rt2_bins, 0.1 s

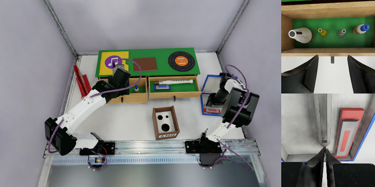R 256 -392 29, -4 -6 -100, -99 10 3, 4. L 284 160 203, 70 2 -71, 0 -100 -2, 55. Camera -178 35 956, 50 1 -87, -1 -100 -2

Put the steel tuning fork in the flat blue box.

0 128 128 127 128 129 128 255 128 128 128 128 128 128 103
